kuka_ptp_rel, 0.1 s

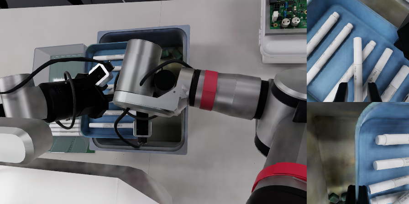R joints -57 -27 63 -104 135 -81 -13, 240 31 154, -1 23 -97, -4 97 23, 2. L joints -33 65 -57 -131 -150 -55 -119, 247 139 171, 29 -32 -90, -76 -66 -1, 26. Camera 134 -186 856, 13 26 -96, 7 -96 -26

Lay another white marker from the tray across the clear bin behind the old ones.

R: GRIP(0.0)
L: PTP_REL {A1 0.06, A2 -0.25, A3 -0.07, A4 0.16, A5 -0.34, A6 -0.09, A7 -0.04}
L: GRIP(5.6)
